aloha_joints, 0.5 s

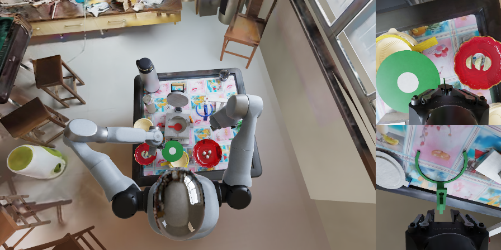R joints -129 -82 36 105 49 -41 -21, 449 -400 154, 22 -59 -77, 94 35 0, 34. L joints 140 53 -70 -122 22 -14 49, 311 146 123, 1 1 -100, 24 97 1, 3. Camera 19 -27 1361, 34 -2 -94, -8 -100 0
[2.436, 0.928, -1.216, -2.127, 0.382, -0.249, 0.855, 0.03, -2.247, -1.437, 0.632, 1.836, 0.853, -0.709, -0.371, 0.33]

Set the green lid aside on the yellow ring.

[2.484, 1.082, -1.267, -2.168, 0.471, -0.295, 0.840, 0.00, -2.247, -1.437, 0.632, 1.836, 0.853, -0.709, -0.371, 0.35]
